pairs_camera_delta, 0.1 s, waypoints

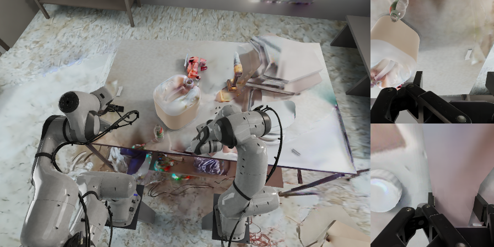R 119 161 1433, -10 46 88, -27 84 -47, 56. L -356 -74 992, 5 -2 100, -99 -12 4, 89. Camera 1358, 2 -47 -88

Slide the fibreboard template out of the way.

R: position x=+25 y=-7 z=-9 rotation rx=+0.8 ry=-0.5 rz=-1.5 grip=-41
